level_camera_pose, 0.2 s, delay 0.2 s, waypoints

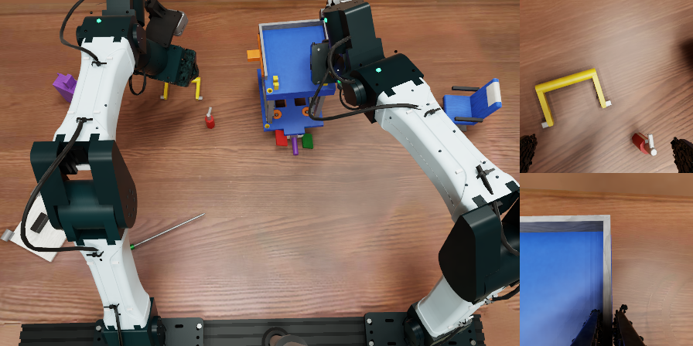R 129 684 466, -8 71 70, 100 1 10, 5. L -164 760 482, 29 89 35, 92 -17 -35, 78. Camera 899, 0 95 33, 100 0 0
R532671367492571570600501510005 L459690370529589535592483465078

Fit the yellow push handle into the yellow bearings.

R537671368506571570600500491000 L455704378504596529600497495090
